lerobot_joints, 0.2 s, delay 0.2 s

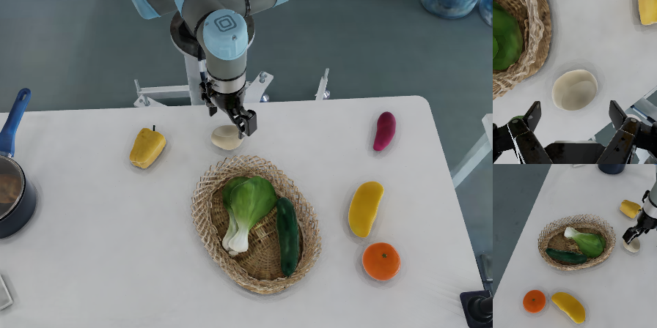R joints 142 -87 -134 -49 90 70, 333 212 81, 1 0 -100, -31 -95 0, 88. Camera 859 481 995, -44 -18 -88, -42 91 2
{"j1.pos": 142.3, "j2.pos": -86.9, "j3.pos": -134.2, "j4.pos": -49.0, "j5.pos": 90.0, "j6.pos": 70.4, "grip.pos": 100}

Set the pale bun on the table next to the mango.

{"j1.pos": 142.1, "j2.pos": -94.7, "j3.pos": -137.5, "j4.pos": -38.4, "j5.pos": 90.3, "j6.pos": 72.3, "grip.pos": 100}
